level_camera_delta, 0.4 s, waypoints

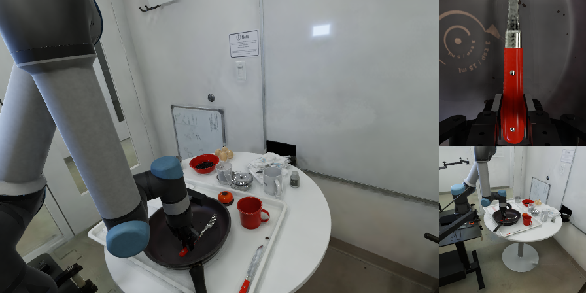R -172 553 479, 0 100 0, 81 0 -59, 16. Camera 611, -5 43 90, 99 12 0

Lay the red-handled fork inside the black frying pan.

R499525501500500500487
